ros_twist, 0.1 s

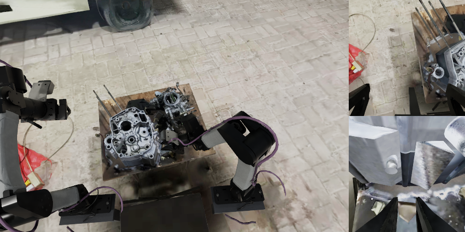R 226 -11 43, 2 85 -52, 100 0 3, 21. L 271 360 303, 46 1 -89, 2 -100 0, 90. Camera -118 -36 872, 52 -4 -85, -7 -100 0

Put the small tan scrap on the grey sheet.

right_twist: {linear: {x: -0.007, y: 0.004, z: -0.035}, angular: {x: -0.02, y: 0.02, z: 0.01}}
right_gripper: {position: 0.019}
left_twist: {linear: {x: 0.000, y: 0.000, z: 0.000}, angular: {x: 0.00, y: 0.00, z: 0.00}}
left_gripper: {position: 0.090}
